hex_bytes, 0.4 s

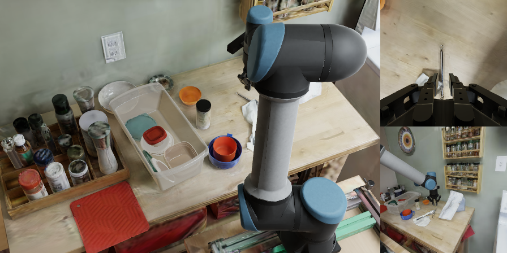R 207 1118 1088, 1 100 0, 69 -1 73, 19. Camera 1201, 0 78 63, 100 0 0

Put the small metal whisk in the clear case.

8027FD934800800800C78
